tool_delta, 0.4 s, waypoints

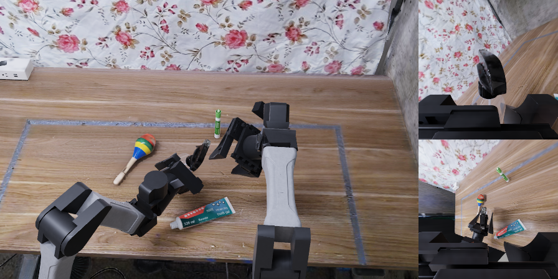R 35 932 686, -55 68 49, 74 66 -9, 74. L -84 1066 788, 46 9 88, 65 64 -41, 56. Camera 1166, 0 77 64, 100 0 0

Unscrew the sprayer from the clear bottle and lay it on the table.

R495500587510490519500 L502471478509499526460
